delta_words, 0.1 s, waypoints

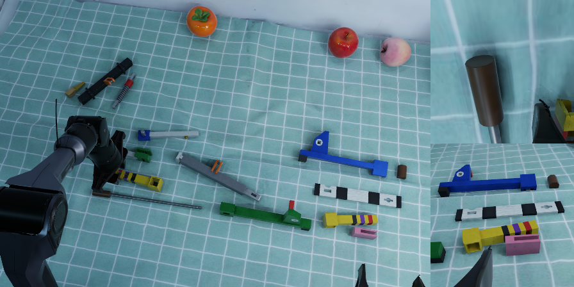R 332 893 126, 17 38 91, 98 6 -21, 100. L -231 1005 383, 6 100 -3, 28 1 96, 34. Camera 1022, 0 91 42, 100 0 0

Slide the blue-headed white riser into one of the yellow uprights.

L right 2 down 3 near 2 tipaway 1 cw 1 close 1
